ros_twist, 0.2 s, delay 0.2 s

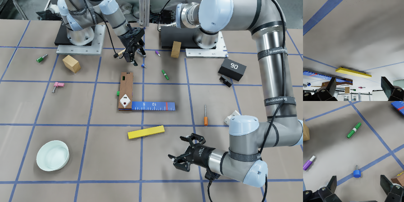R 191 -17 44, 24 46 -86, 89 -46 0, 87. L 670 130 65, -44 -62 -64, 81 -58 0, 87. Camera 891 -2 803, -51 5 -86, 1 100 5

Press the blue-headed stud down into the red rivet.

right_twist: {linear: {x: -0.004, y: 0.004, z: -0.013}, angular: {x: 0.00, y: 0.00, z: -0.04}}
right_gripper: {position: 0.038}
left_twist: {linear: {x: 0.000, y: 0.000, z: 0.000}, angular: {x: 0.00, y: 0.00, z: 0.00}}
left_gripper: {position: 0.088}
